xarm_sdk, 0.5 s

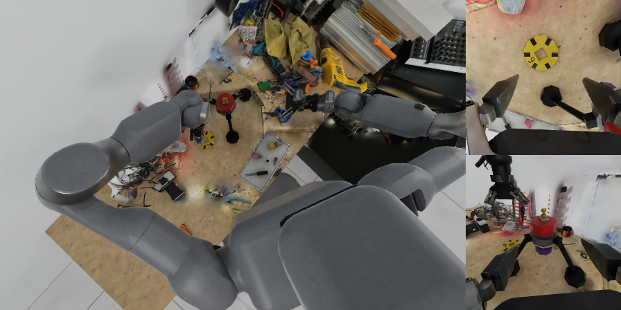R 413 -143 196, 48 85 -24, 88 -47 10, 88. L 414 118 125, -1 -2 -100, 84 -54 0, 87. Camera 172 95 1094, 11 -5 -99, -39 -92 0
right.set_servo_cartesian([412.6, -142.6, 195.8, 156.3, -75.0, 85.1])
right.set_gripper_position(849)
left.set_servo_cartesian([414.2, 118.1, 125.4, 180.0, 1.4, 57.4])
left.set_gripper_position(839)

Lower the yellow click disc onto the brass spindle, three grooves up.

right.set_servo_cartesian([413.5, -142.0, 198.6, 155.5, -75.1, 86.0])
right.set_gripper_position(846)
left.set_servo_cartesian([402.8, 129.0, 72.7, 180.6, 0.8, 59.0])
left.set_gripper_position(846)
